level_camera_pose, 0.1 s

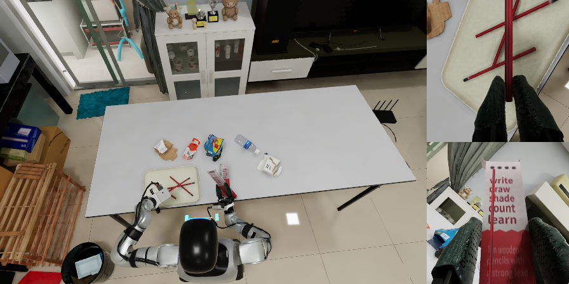R 37 1039 419, -27 -48 84, 74 -66 -14, 42. L -255 1060 374, 17 78 60, 52 45 -73, 6. Camera 1185, 0 84 54, 100 0 0
R509760355473452584574434486042 L436765343517578560552545427006

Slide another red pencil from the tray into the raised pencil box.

R514764354465451580574434492000 L445754350519570568520565427000
